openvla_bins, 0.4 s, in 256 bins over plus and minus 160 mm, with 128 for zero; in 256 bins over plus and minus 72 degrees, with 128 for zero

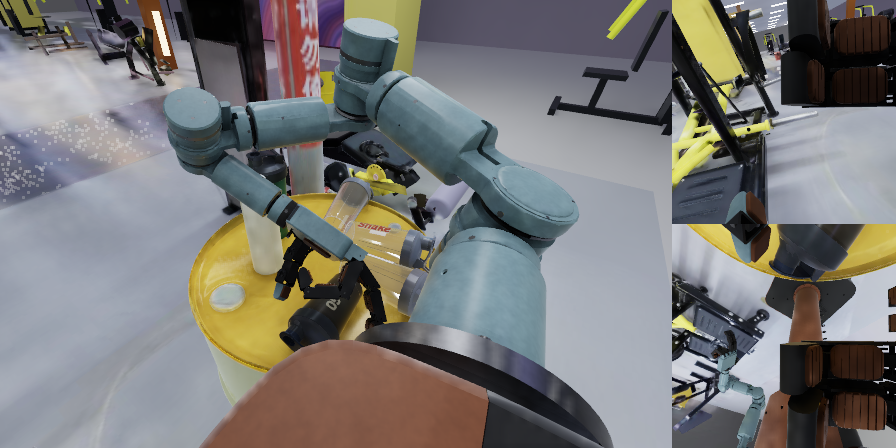R -38 128 486, -50 87 -2, -81 -45 38, 129, tips -77 -48 122, -118 -193 102, -93 -205 98, -14 -82 62, 5 -92 52. L -492 695 263, -88 30 37, 17 -52 83, 147, tips -81 47 121, -118 210 87, -92 222 82, -12 82 61, 8 92 53. Base. Head -61 38. Camera 532, 0 -80 -60

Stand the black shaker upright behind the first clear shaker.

121 145 151 129 125 129 231 128 128 128 128 128 128 128 128 128 128 128 128 128 128 128 128 128 128 128 128 128 254 128 128 128 128 128 128 128 128 128 128 128 128 128 128 128 128 128 128 128 128
